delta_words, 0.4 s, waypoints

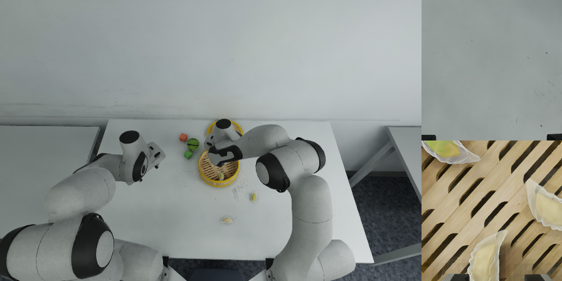R 38 1133 672, -1 100 0, -91 0 42, 38. L -301 973 493, 0 100 0, 71 0 71, 78. Camera 1185, -2 83 56, 100 2 0

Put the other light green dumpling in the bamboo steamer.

R right 4 up 32 near 5 tipaway 0 close 1
